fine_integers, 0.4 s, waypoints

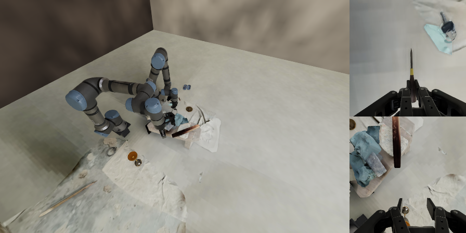R 588 -283 510, 6 7 -100, 77 -64 0, 53. L 335 296 45, 0 0 -100, 7 100 0, 12. Camera 865 -590 1245, -31 52 -80, 86 51 0
58783,-28342,50959,-28119,-13117,-1235,5343,33511,29609,4450,1049,31379,-62,1242

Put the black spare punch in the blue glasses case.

58787,-28348,50951,-28122,-13118,-1236,5303,33223,31299,7191,1047,31366,-48,27
